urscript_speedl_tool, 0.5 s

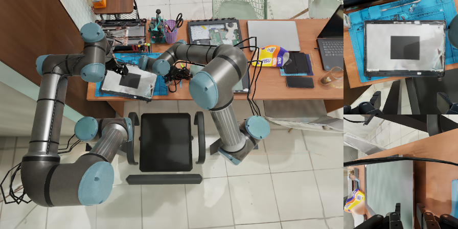R 105 1092 564, 82 57 4, -57 82 -2, 30. L -276 884 466, 0 100 0, 98 0 -20, 87. Camera 1136, 0 96 29, 100 0 0

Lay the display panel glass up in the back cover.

speedl(in_tool([-0.001, -0.007, 0.039, 0.00, 0.00, 0.00]), a=5) # right
rq_move(169) # right
speedl(in_tool([0.000, 0.000, 0.000, 0.00, 0.00, 0.00]), a=5) # left
rq_move(1) # left
